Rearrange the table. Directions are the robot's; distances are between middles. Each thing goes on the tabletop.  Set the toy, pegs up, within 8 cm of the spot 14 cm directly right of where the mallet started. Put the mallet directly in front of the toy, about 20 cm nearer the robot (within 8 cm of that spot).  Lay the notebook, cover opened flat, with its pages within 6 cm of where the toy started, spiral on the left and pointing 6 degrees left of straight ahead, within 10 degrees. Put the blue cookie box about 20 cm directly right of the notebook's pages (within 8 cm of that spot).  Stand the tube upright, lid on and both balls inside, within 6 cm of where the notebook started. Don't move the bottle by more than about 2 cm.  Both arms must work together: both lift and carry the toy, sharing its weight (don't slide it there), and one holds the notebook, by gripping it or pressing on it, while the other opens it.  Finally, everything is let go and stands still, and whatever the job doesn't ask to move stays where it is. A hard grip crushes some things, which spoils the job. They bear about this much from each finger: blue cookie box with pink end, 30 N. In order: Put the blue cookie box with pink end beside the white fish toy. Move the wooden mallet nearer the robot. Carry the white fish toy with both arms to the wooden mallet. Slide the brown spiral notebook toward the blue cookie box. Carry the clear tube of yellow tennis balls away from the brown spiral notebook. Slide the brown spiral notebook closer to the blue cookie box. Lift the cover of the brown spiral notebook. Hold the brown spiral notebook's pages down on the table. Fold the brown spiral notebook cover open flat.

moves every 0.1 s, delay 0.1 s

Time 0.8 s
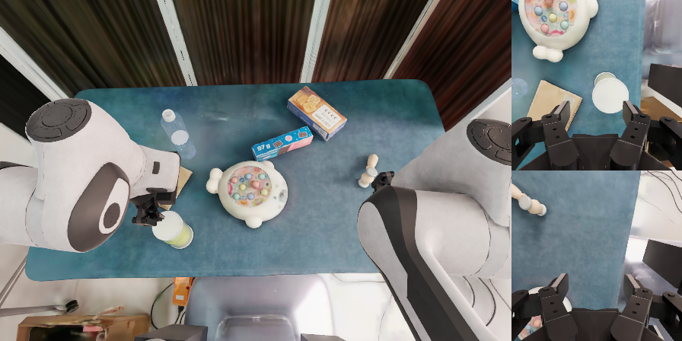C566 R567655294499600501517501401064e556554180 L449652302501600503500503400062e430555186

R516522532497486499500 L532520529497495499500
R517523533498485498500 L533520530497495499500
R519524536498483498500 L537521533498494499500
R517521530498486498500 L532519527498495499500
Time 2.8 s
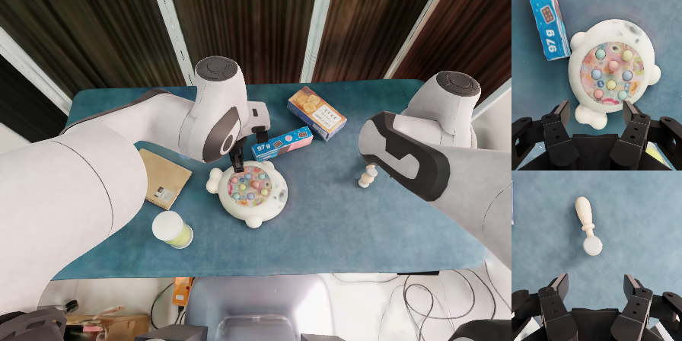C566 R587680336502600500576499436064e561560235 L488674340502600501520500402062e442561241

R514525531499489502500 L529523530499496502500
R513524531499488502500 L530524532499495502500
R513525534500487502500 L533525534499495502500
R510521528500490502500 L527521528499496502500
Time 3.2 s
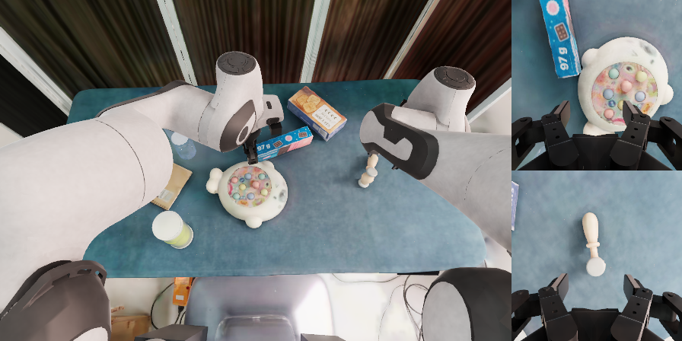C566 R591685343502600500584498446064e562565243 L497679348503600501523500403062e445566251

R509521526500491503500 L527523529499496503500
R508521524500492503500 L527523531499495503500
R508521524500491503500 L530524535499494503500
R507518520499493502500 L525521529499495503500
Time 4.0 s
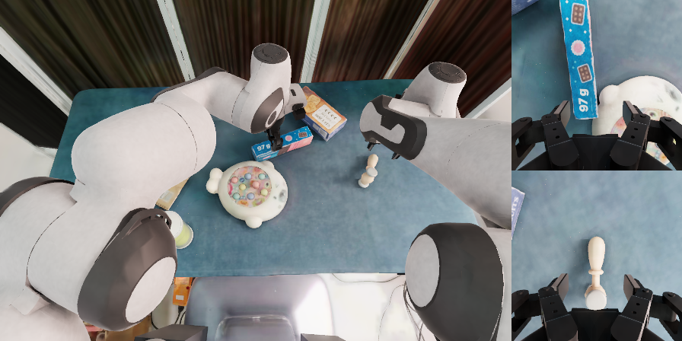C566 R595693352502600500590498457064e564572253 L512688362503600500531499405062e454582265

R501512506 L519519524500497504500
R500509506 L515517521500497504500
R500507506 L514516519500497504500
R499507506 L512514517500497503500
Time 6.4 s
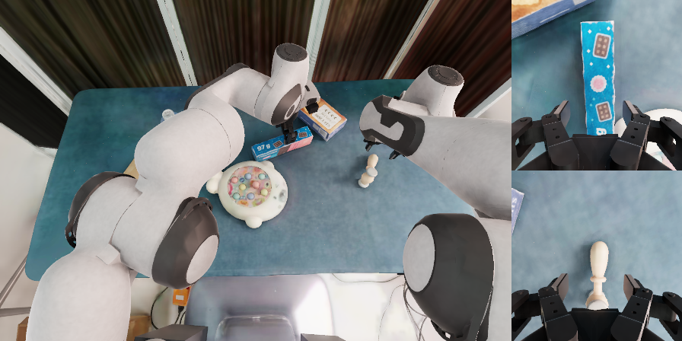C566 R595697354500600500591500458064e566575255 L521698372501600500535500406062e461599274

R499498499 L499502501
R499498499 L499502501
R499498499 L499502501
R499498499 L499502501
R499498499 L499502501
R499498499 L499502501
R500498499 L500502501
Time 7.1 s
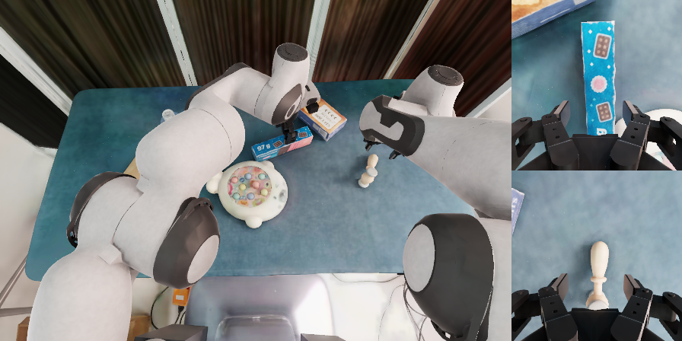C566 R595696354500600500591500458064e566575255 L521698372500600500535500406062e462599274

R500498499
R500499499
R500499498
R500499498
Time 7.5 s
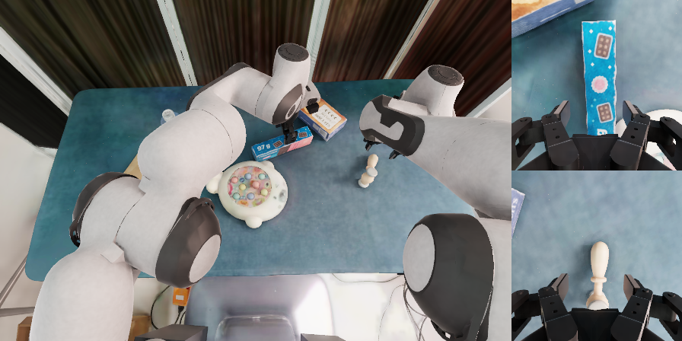C566 R595696354500600500591500458064e566575255 L521698372500600500535500406062e462600274

R500499498
R500499498
R500509497 L500508498500499500500
R500520497 L500516496500498500500
R500533496 L500526495
R500545497 L501534495501498499500
R500549498 L501534497
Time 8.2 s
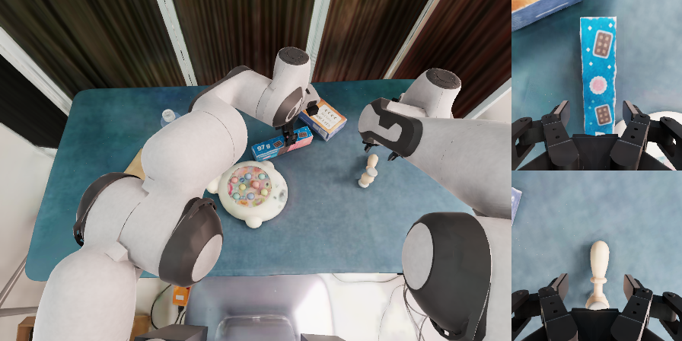C566 R595701354500600500591501458064e566577257 L521703372499600499537499407062e463602275

R501547499 L500532497
R501539500 L499525497
R502531501 L499519498
R502519503 L499510499
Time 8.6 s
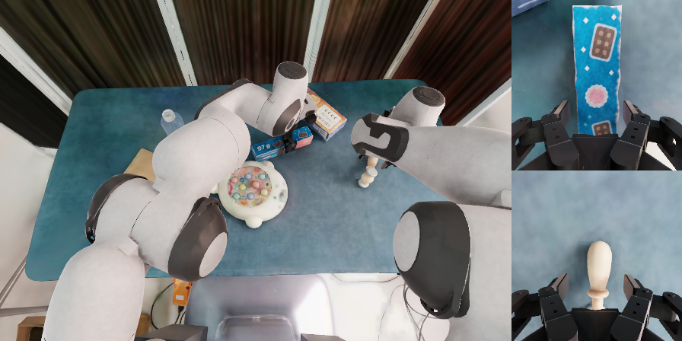C566 R595713352500600500591500458064e567581261 L521712371499600499537499407062e464606276

R502510504 L499504499
R501505504500499500460 L499501499501500500477
R501503505500499500460 L500499499501500499477
R501504504500500500460 L500499499501500499479
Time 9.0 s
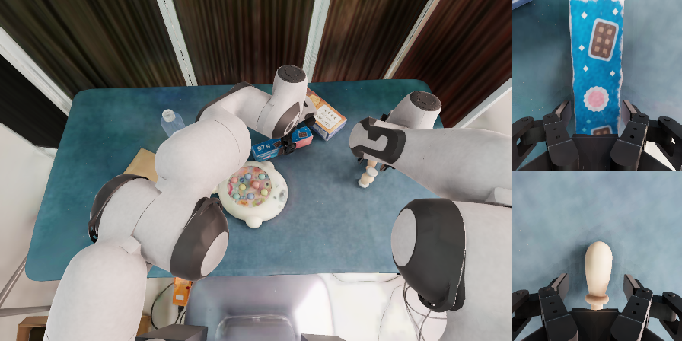C566 R595715352500600500591500458050e567582262 L521714371499600499537499407045e464607276

R501504503500500500460 L500499499501500499494
R501505502500500500465
R501505502500500500473
R501505502500500500473
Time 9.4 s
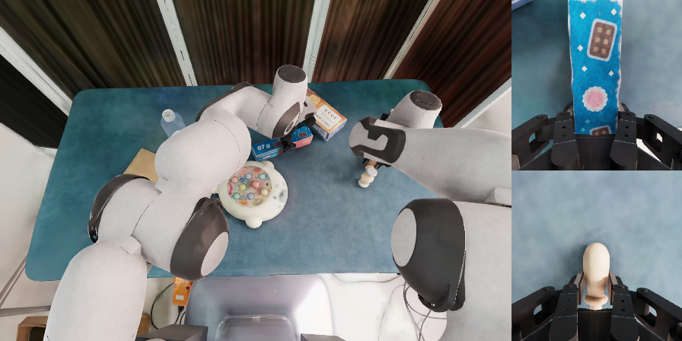C566 R595715353500600500591500458027e567582262 L521714371499600499537499407039e464607276

R501505502500500500473
R501505502 L498500498
R501505502 L498499498
R501505502 L498499498
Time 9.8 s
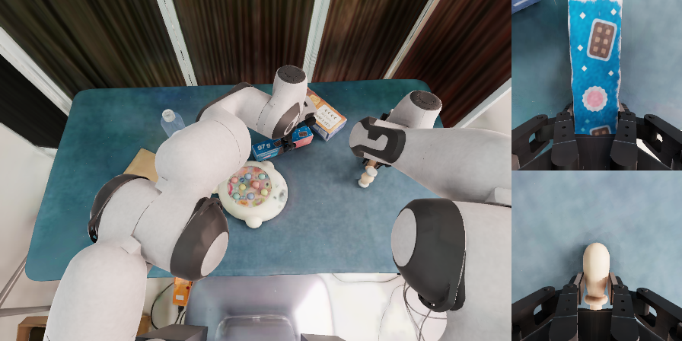C566 R595715353500600500591500458027e567582262 L521714372500600500537500407039e464607276

R501505502 L498499497
R501505502 L498499497
R501505501 L498499497
R501505501 L498499498
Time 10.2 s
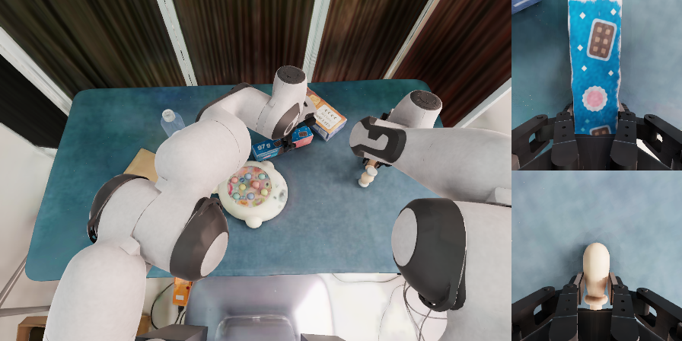C566 R595715353500600500591500458027e567583262 L521714372500600500537500407039e464606276

R500505500 L498499497
R500505500 L498499498
R500505500 L498499498
R500500500 L498495498
R500495500 L498490498
R500487500 L498482498
R500479500 L498474498
R500470499 L498466497
R500462497 L497461496
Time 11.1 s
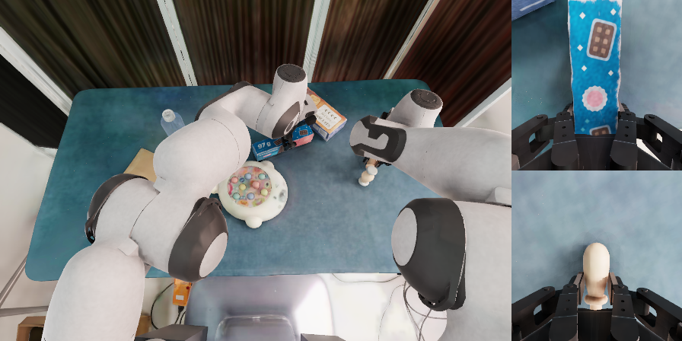C566 R595713355500600501591501458027e567582262 L522710372501600502537501407039e463604276

R499464494 L497469494
R499469491 L497479493
R499476489 L497489493
R499482488 L497495493
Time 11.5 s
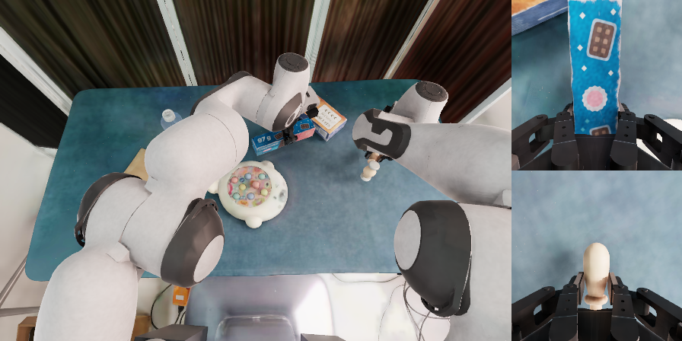C566 R596708356500600502591501458027e567581261 L521703373500600502537502407039e463601274

R498484488 L498497493
R499486489 L498496494
R499488491 L498495496
R500492491 L499494496
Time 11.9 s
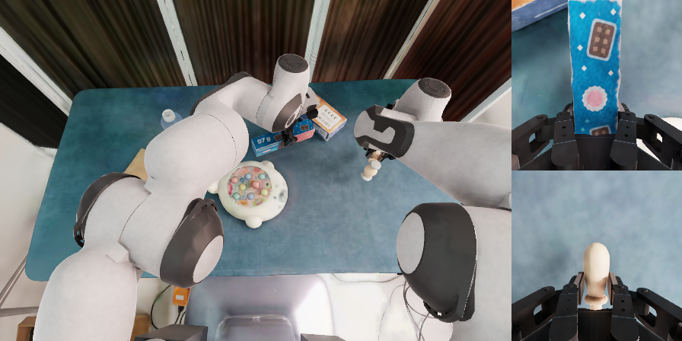C566 R595706355499600501591501458027e567580260 L521704372500600502537502407039e463601274

R500494491 L499494496
R500495492 L499494496
R500495492 L499494496
R501495493 L499494496
R501494493 L499494497
R501494493 L499494497
R501494493 L500494497
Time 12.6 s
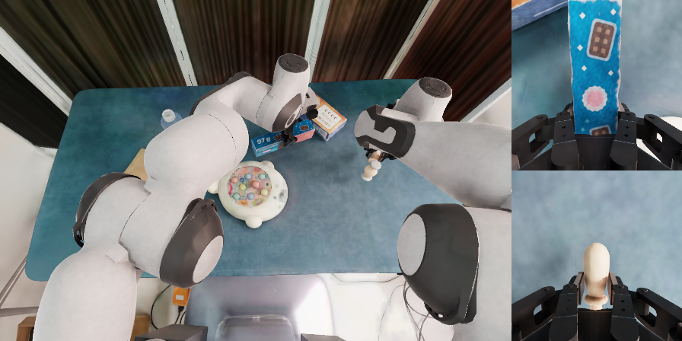C566 R595706355499600501591501458027e567579259 L521703372499600501537501407039e463600274

R500494493 L500496498
R500494493 L500497498
R501495493 L500497498
R501495494 L500497498
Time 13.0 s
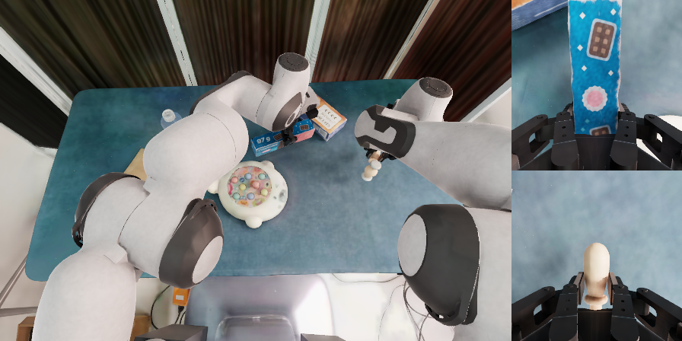C566 R595706355499600501591502458027e567579259 L521703372499600501537501407039e463600274

R501496494 L500497498
R501496494 L500497498
R501496494 L501498499
R501496495
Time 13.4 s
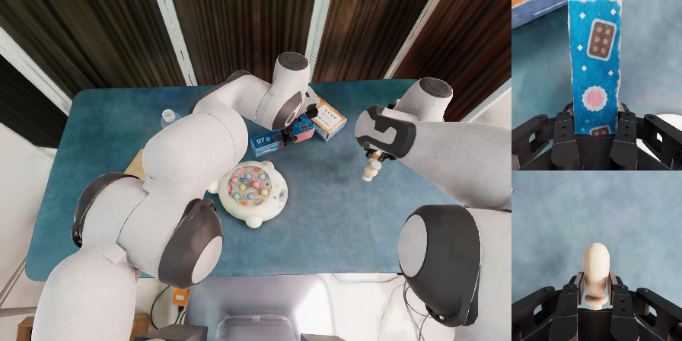C566 R595706355499600501591502458027e567579259 L520702371499600500537501407039e463600274

R501496495
R501496495
R501496495
R501496495
R501496495
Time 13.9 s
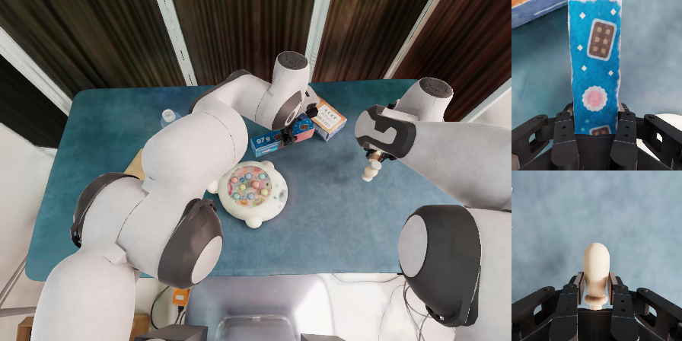C566 R595705354499600500591501458027e567579259 L521702371500600500538500407039e462600274

R501497496
R501498498
R500500499
hold
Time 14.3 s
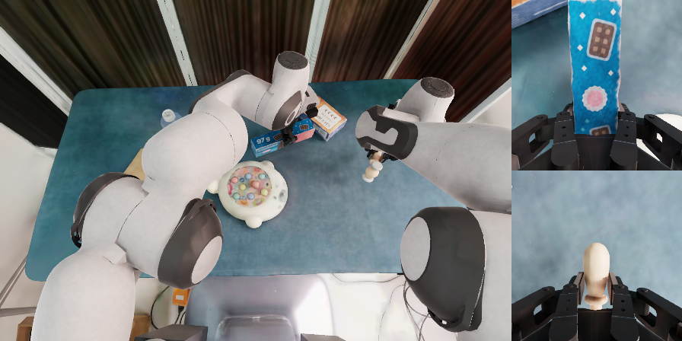C566 R595704353499600500591501458027e567578258 L521702371500600500538500407039e462600274

hold
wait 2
R503501494500502499490 L500494500
R506501488500505499490 L500487500
R512500476500509499490 L502474498500499500500
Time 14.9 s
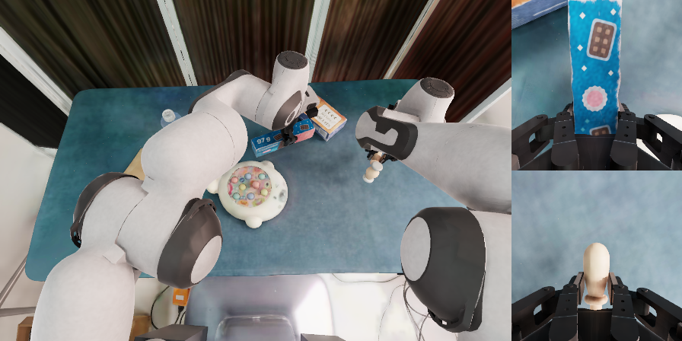C566 R596705352499600499591500457027e567577257 L521702371500600500538500407039e462599274

R517499468500512499490 L503462496500498500500
R520498461501514499490 L505460492500496500500
R521498458502516500490 L507463489501494501500
R518498461503515500490 L507472488501493501500
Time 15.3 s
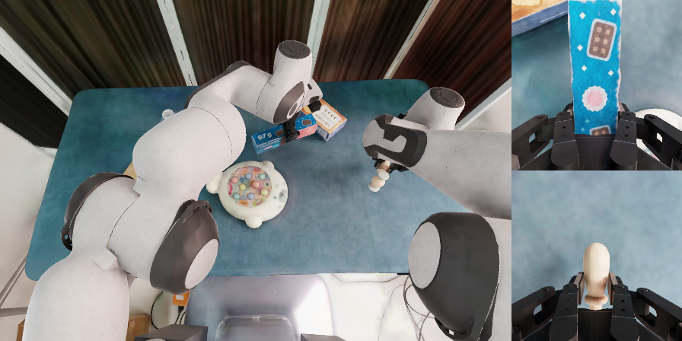C566 R602705342500600497585498447027e568574254 L522691370501600499539499408039e462595272

R518498461503515500490 L509483483501491501500
R517498461503516500490 L510491479500489502500
R516498463503516500490 L510495477500488502500
R517498462504516501490 L512497473500487502500
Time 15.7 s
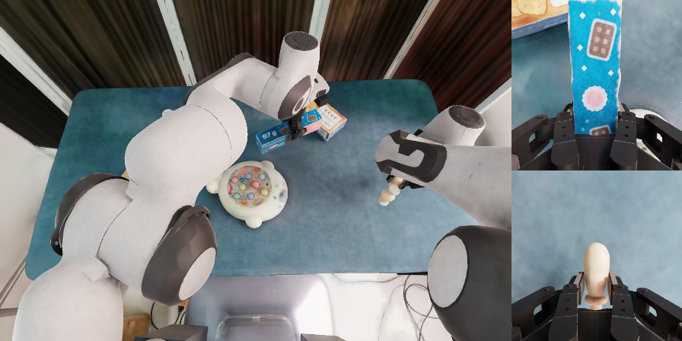C566 R608705329501600496576497435027e569569248 L526687366501600499546499411039e462591269

R518498462504517501490 L514497471501485502500
R517497463504517501490 L514497471501484502500
R518497463504517501490 L515498470502483501500
R518497463504518501490 L515498469503482501500
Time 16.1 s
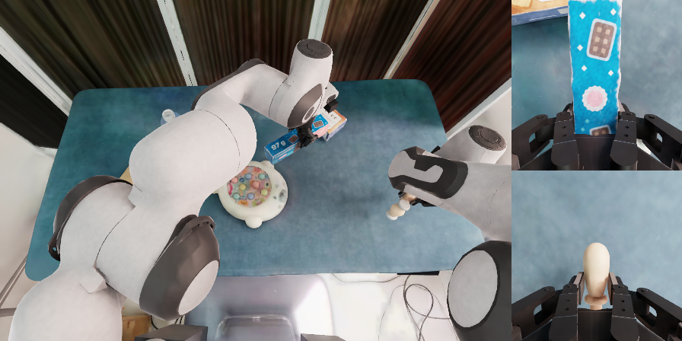C566 R615705316501600496566496425027e570566243 L532686358501600497558497418039e464588266

R516497466504517501490 L514499471503482501500
R517497465504517501490 L514499468503481502500
R518497465505517500490 L516498467503480502500
R514497474505514500490 L512498474503483501500
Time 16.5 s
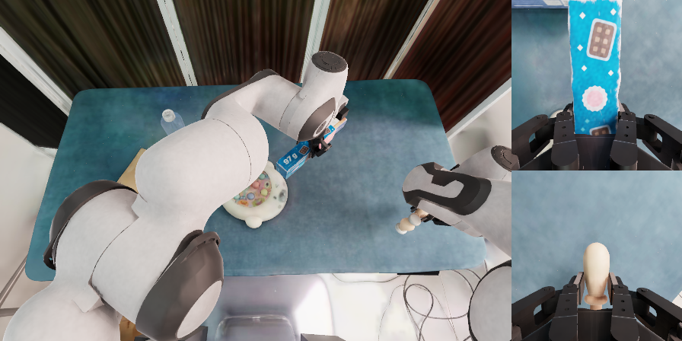C566 R621705304501600496554496416027e571563238 L538687349501600497571498429039e466585262

R513498477505513500490 L511500476503484501500
R511499479504513500490 L510503477503484501500
R510505485504512500490 L510512479503484501500
R509511489504510500490 L510520479503485501500
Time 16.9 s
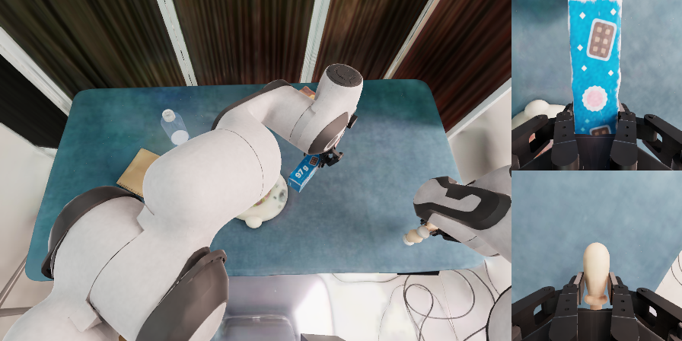C566 R625706295500600496545496411027e572562234 L543688341500600497580498440039e469583259

R506516496504507500490 L508532483503488501500
R505519501504505500490 L506540487503490500500
R505518505503503500490 L504536493503492500500
R506520507503502500490 L503538499503494500500
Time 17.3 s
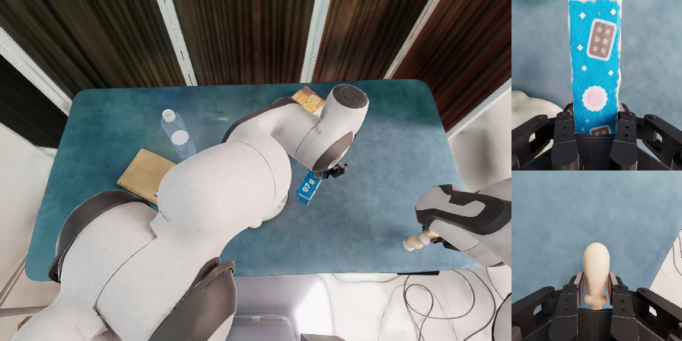C566 R625708292500600498541498409027e573562234 L546696335500600497585498447039e471584258

R507522508 L502539502503495500500
R508523508 L503536505503496500500
R508524508 L503533505503497500500
R508520508 L503528505503497501500
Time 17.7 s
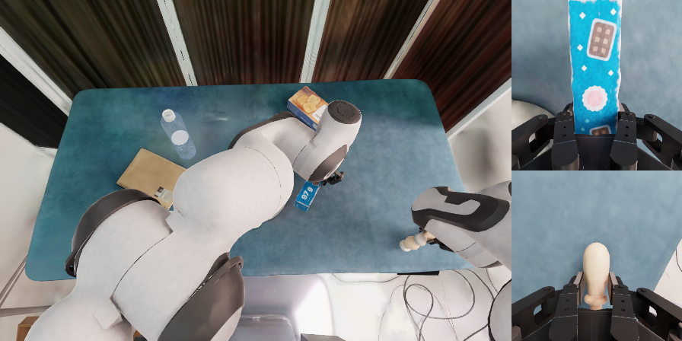C566 R625712292499600498540498408027e574563236 L545706334500600497586498449039e473587259

R509516509 L504523505503497501500
R509511509 L504519506504498500500
R509509510 L505517507504498500500
R509508510503500499537 L505513507504498500500
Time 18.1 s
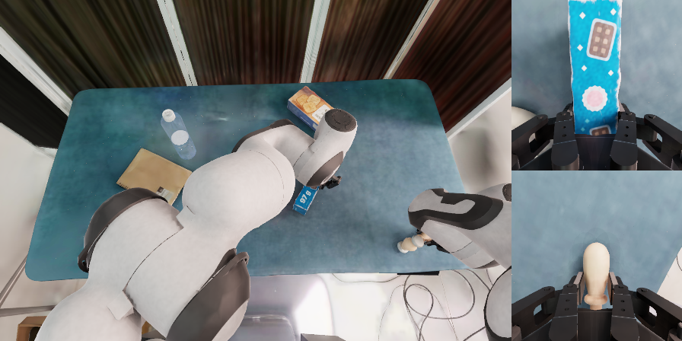C566 R624714292499600497540498408027e575564238 L545711334500600497586498449039e474590260

R509508510503500499537 L504510507503498501500
R509508510503500499537 L504507507503498501500
R509508510502500499530 L504505507503498500500
R509508509502500500518 L505504507504498500500
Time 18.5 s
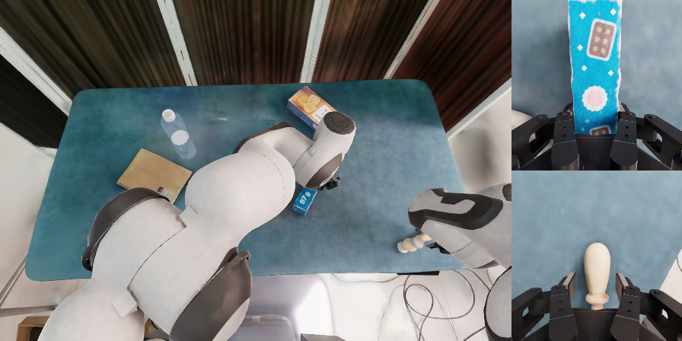C566 R625714292500600498540498408058e575564238 L545713334500600497586498449039e474590261

R509508509502500500507 L505504507504498500500
R509508509 L504504507503498500500
R509508509 L504505507503498501500
R509508509 L504505507503498501500
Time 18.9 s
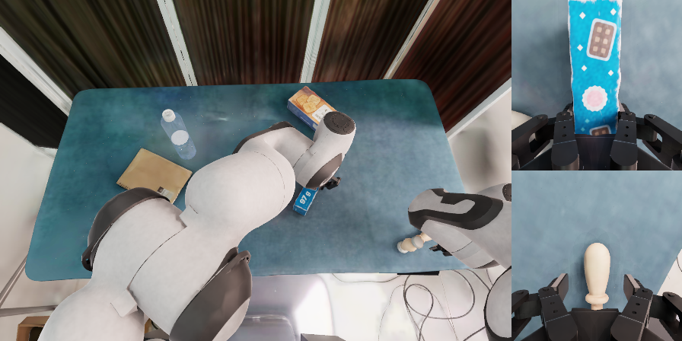C566 R625714292500600498540498408064e575564238 L545713334500600497586498449039e474590261

R508508509 L504505506503498501500
R507507507 L504505506503498501500
R504506505 L504505506503498501500
R502503503 L504505506503498501500
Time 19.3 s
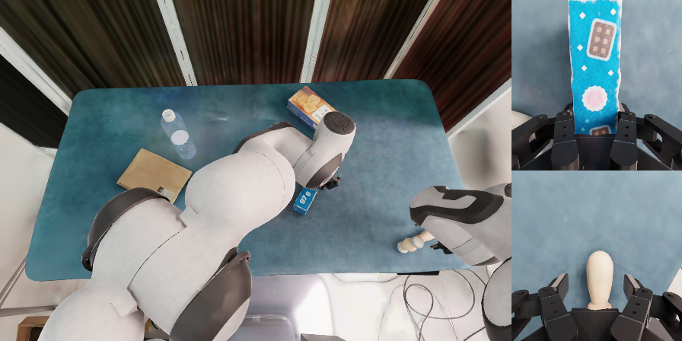C566 R627716294499600499540499408064e576566240 L545713334500600497586498449039e475590261

R501501502 L504505507503498501500
L504504506503498500500
R500489502 L505503505502499500523
R500478502 L504502505502499500523
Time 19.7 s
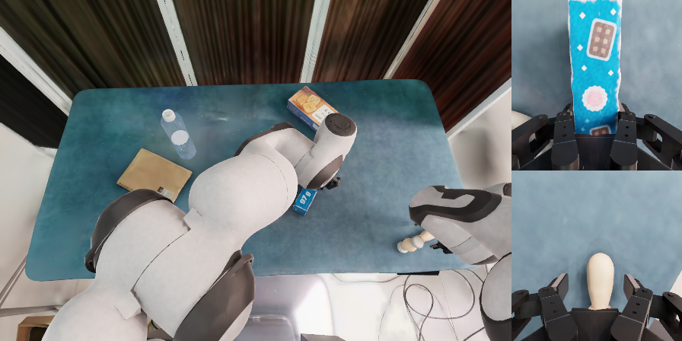C566 R627716294500600499540499408064e576566240 L545713334500600499587500450041e475591260

R498464502 L503502505501499500521
R496450501 L502502505501499500509
R493445498 L502503504
R483441500499499500500 L502493504
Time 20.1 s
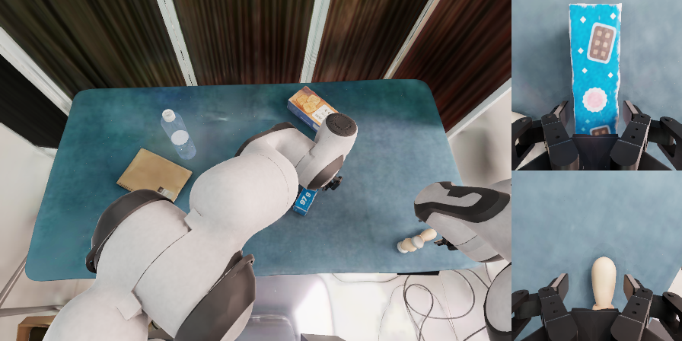C566 R628708296500600501541501409064e574563236 L546713335500600499587500450062e475591260

R475441503499498500500 L502483503
R463451507498496500500 L499472501
R456461509498495500500 L494462497501498500500
R461475504497496500500 L491465494
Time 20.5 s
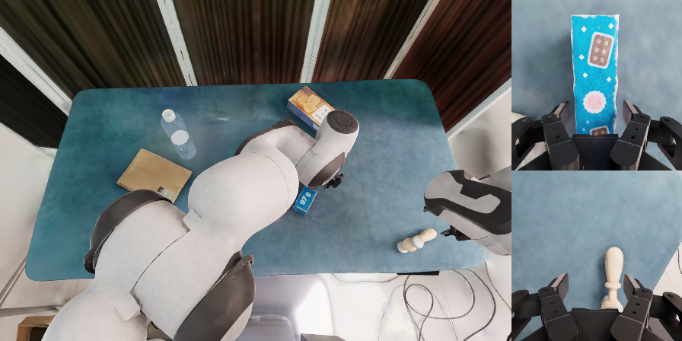C566 R622694302499600501545502411064e570559228 L547709336501600500587500451062e475589259

R459486505497496500500 L484471489501496501500
R458492506496495500500 L477479483501495501500
R455494509496494500500 L471484479500494501500
R465494504496496499500 L475489481500495501500
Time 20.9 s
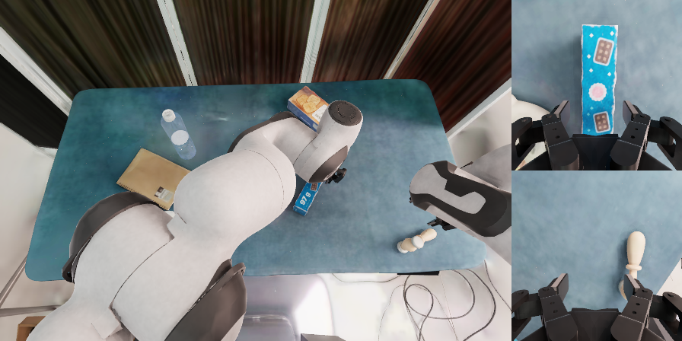C566 R611692307498600501550502414064e567557226 L544701335501600501589500454062e472584256

R465493506497496499500 L470490478502494500500
R465493508497496499500 L466490475503492500500
R460493511497494499500 L459489471503490500500
R468493508497496499500 L465490473503492500500
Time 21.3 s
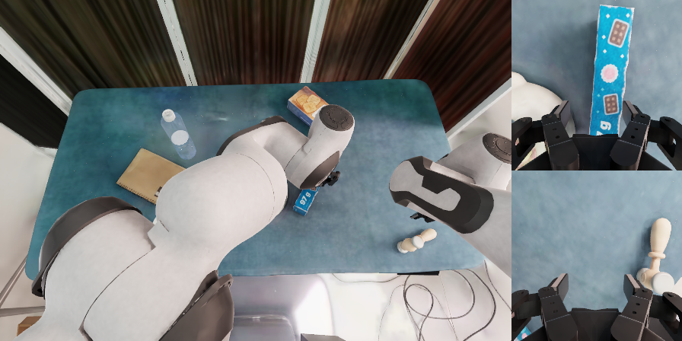C566 R600693311497600500556502417064e565557227 L538699331500600503592501460062e469578252

R466493510496496499500 L462489471503492500500
R466493512496496499500 L459490470504491499500
R462494516496495499500 L455492467504490499500
R470495512496496498500 L462493471503492500500
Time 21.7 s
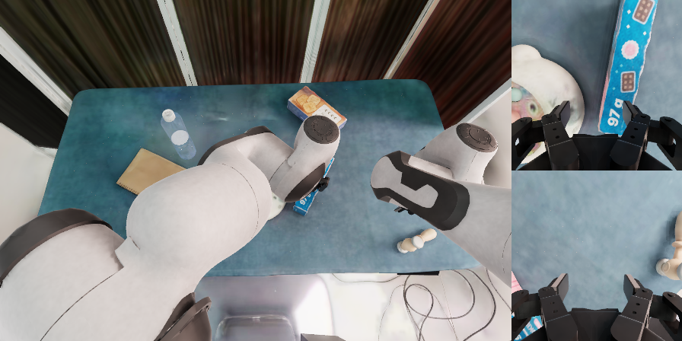C566 R589691316496600499561502421064e563557228 L529698325501600505595501469062e465571247

R469498514496496498500 L460494470503492500500
R468500515496495498500 L460495469504492499500
R465501518496495498500 L456496468505491499500
R472501514496496498500 L463497472504493500500
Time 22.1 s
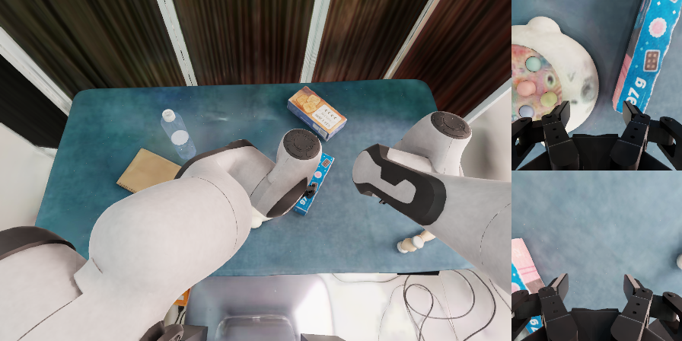C566 R579691321496600498566502425064e560558230 L520697319501600508597500478062e460566241

R470501515496496498500 L462497471504493500500
R469500517496496498500 L462498471504493500500
R465499519496495499500 L460499470505492500500
R472499515496497498500 L467499474504495500500
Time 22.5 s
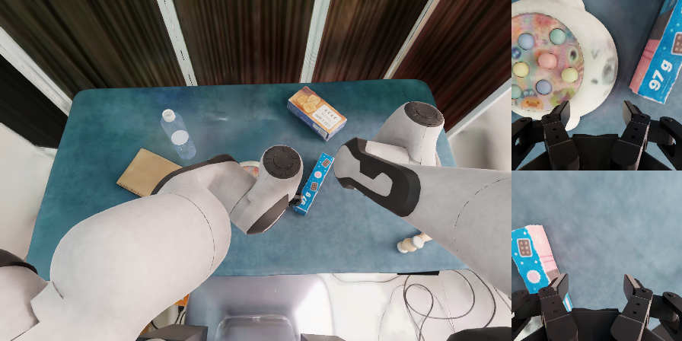C566 R568691326495600497571501429064e558559233 L510698312501599510599501486062e456562236

R470500516496497498500 L469499475504495500500
R469500517496496498500 L472500477504496499500
R464500520496495498500 L471501477504495499500
R472499516497497498500 L477500480503497499500
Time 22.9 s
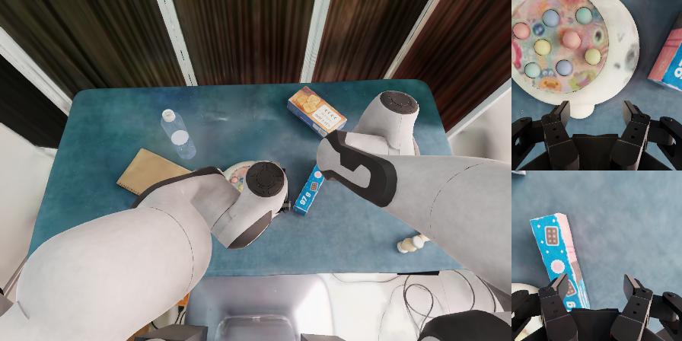C566 R558691332495600496575501434064e556561237 L503700308500599513600500493062e452559233

R470499517497496498500 L480503481502497500500
R469500518497496498500 L484506483
R465499520497495498500 L485509484502498500500
R473499516497497498500 L488508487
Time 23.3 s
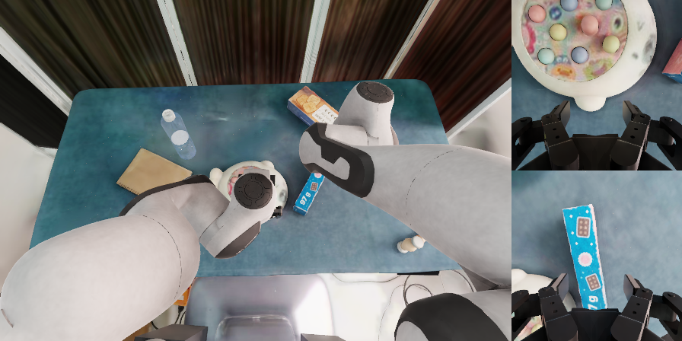C566 R548691337494600495579502439064e554563241 L498702304500599514600500497062e451559232

R471499517497497498500 L491509489
R470499519497496498500 L494510491
R465499522497495498500 L496512492
R472499517497496497500 L497512493
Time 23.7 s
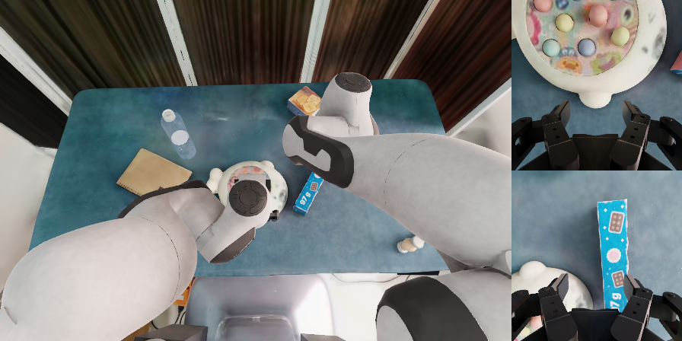C566 R538691343493600494583502444064e552566246 L497703303500599514600500498062e451559232

R471499518497496497500 L497511494
R470499519497496497500 L497509495
R466498522497495497500 L498507496
R475498518497496496500 L498506496
